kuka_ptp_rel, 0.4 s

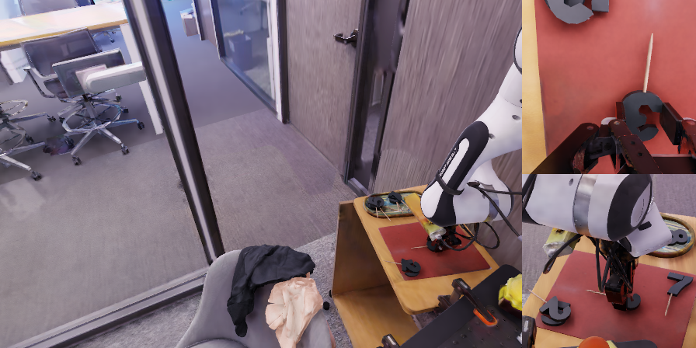R joints -33 39 -1 -138 -7 178 84, 375 -239 19, 0 0 -100, 94 -35 0, 39. Camera 64 439 839, 71 -31 -64, -47 -88 -10

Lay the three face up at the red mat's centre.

PTP_REL {A1 0.12, A2 0.18, A3 -0.02, A4 0.06, A5 0.07, A6 0.09, A7 0.03}
GRIP(0.0)
